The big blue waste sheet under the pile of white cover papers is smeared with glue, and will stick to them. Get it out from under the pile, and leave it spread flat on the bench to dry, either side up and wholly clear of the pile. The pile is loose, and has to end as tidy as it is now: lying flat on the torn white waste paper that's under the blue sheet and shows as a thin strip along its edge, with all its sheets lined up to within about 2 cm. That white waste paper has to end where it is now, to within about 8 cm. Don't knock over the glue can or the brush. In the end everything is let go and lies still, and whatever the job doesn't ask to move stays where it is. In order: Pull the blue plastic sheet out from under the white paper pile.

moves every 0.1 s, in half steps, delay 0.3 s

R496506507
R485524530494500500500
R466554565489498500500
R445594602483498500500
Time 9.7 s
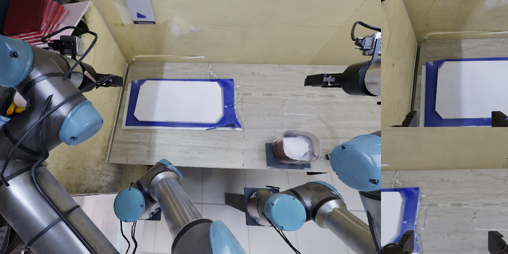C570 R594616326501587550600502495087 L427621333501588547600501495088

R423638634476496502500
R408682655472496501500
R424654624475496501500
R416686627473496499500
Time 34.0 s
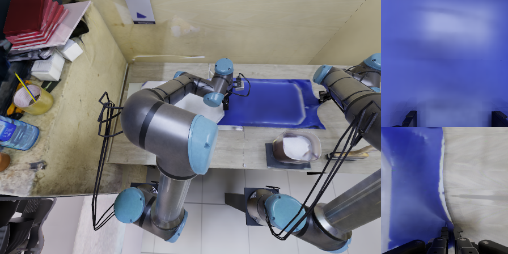C570 R673717363499600500600501500009 L542723366517598500498500400088

R545502499 L500494500
R547502497 L500486500
R548502499 L503478500
R551502499 L503472500
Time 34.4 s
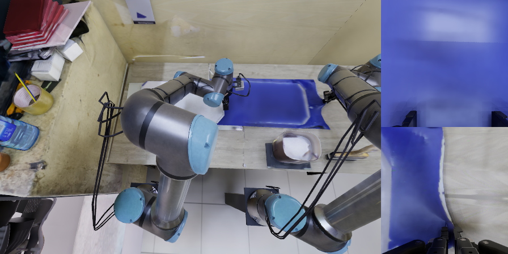C570 R679717363500600500600500500009 L542723366517598500498500400088

R548502499 L504470501
R548500499 L504470501
R548500499 L504472501
R548500499 L504472501
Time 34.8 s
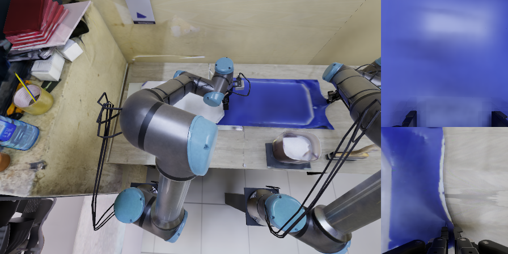C570 R684717363500600500600500500009 L542721366517598499498500400088

R551502499 L504474501
R551502499 L503474503
R542502499 L501478501
R542502499 L501478501
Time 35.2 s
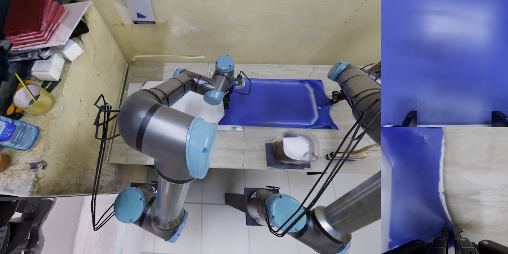C570 R690717363500600500600500500009 L542719366517598499498500400088

R542502499 L501478501
R545502499 L499478501
R548502499 L499476501
R550500500 L499476501
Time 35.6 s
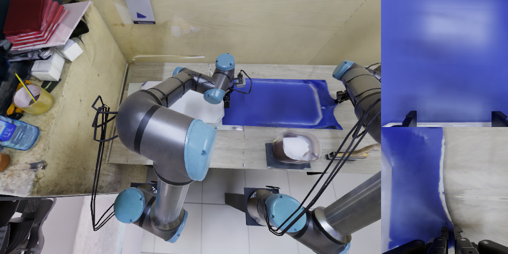C570 R695717362500600500600500500009 L542716366517599499498500400088

R541500500 L499480501
R541500500 L497480503
R542502499 L497480503
R545502499 L497480503
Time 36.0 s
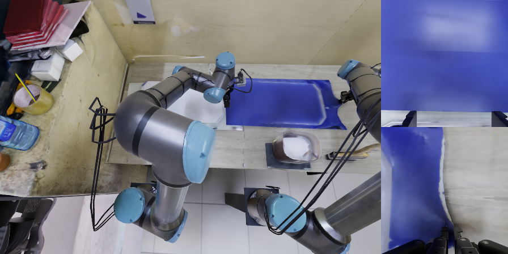C570 R701717362500600500600500500009 L542714366517599499498500400088

R548502499 L496478502
R548502499 L494478503
R540502499 L496480502
R540504499 L494482503
